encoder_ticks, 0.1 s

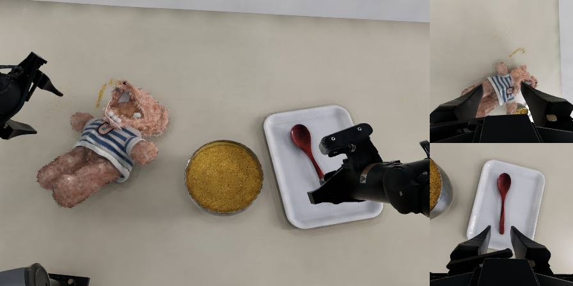R joints 22 82 -31 4 20 -7, 252 -187 79, 34 16 -93, 43 -90 0, 38. L joints 25 89 -57 -24 55 -19, 307 358 151, 27 -25 -93, 78 -50 36, 75. Camera 1 13 706, 44 4 -90, 10 -100 0
2299,2983,1700,2097,2270,1963,38,2328,3063,1400,1771,2672,1833,75

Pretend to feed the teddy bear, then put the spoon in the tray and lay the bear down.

2300,3016,1682,2108,2279,1950,38,2340,3105,1369,1748,2700,1829,75
